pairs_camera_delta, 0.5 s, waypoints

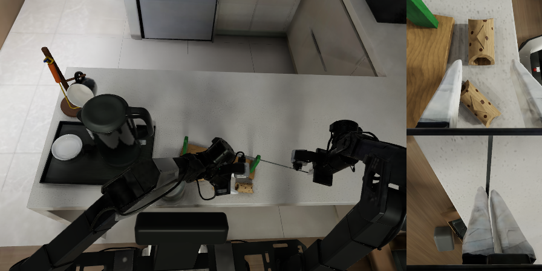R 354 121 841, -6 36 93, 25 -90 36, 3. L 106 161 854, 63 40 66, -6 88 -48, 47. Camera 871, 9 -48 -87

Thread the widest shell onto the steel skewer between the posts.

R: position x=-3 y=-1 z=+0 rotation rx=+0.0 ry=-0.1 rz=-0.2 grip=-3 | L: position x=+6 y=+3 z=+7 rotation rx=-0.4 ry=-0.1 rz=+0.0 grip=+1
